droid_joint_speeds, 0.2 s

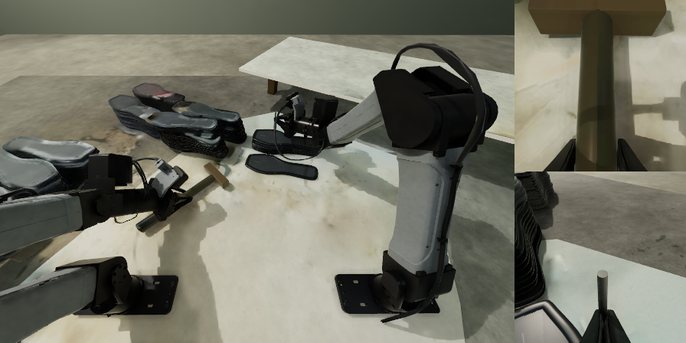R joints 10 129 68 43 -36 -9, 531 -80 83, 65 72 -23, 74 -67 -1, 4. L joints 5 65 15 -8 32 41, 234 212 24, 50 -49 -71, -71 -71 -1, 27. Camera -14 0 463, 61 0 -79, 0 -100 0

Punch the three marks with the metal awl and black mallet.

[0.01, -0.04, -0.05, 0.05, 0.02, -0.02, 1.00, 0.02, -0.14, 0.09, -0.08, 0.02, -0.01, 0.33]
